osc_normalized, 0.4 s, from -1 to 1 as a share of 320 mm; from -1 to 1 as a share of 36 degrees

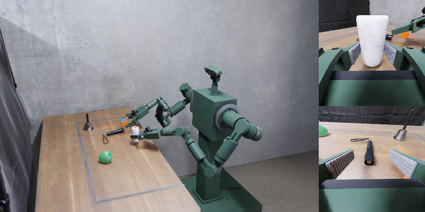R 661 -250 56, 89 14 -44, 15 -99 0, 85. L 633 -36 66, 65 -71 -28, -73 -68 0, 52. Base. Camera 1086 1633 906, -33 -88 -34, -93 35 0

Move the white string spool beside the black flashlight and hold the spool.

[0.000, 0.000, 0.000, 0.000, 0.000, 0.000, -0.99, -0.001, -0.001, 0.014, -0.001, -0.004, -0.001, 0.01, 0.000, 0.000, 0.000]
